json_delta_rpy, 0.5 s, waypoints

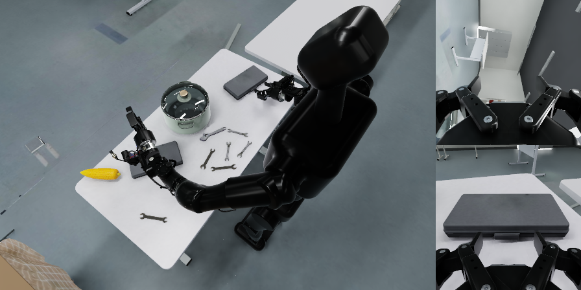R 430 -378 56, 91 -12 -40, -14 -99 0, 76. L 633 261 287, 92 -36 12, -5 18 98, 87. Camera -53 507 1113, 34 -37 -86, -75 -66 -1

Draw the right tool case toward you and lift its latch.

{"right": {"position": {"x": 0.9, "y": -0.5, "z": -12.8}, "rotation": {"roll": -0.5, "pitch": 0.5, "yaw": -0.1}}}
